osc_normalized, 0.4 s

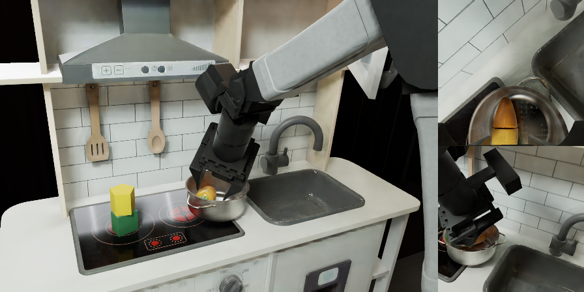R 441 81 49, 58 -14 -80, -58 -76 -29, 50. Camera -113 341 394, 83 -40 -38, -42 -91 5

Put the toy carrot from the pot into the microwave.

[0.044, -0.007, -0.070, -0.001, 0.016, -0.008, -0.34]
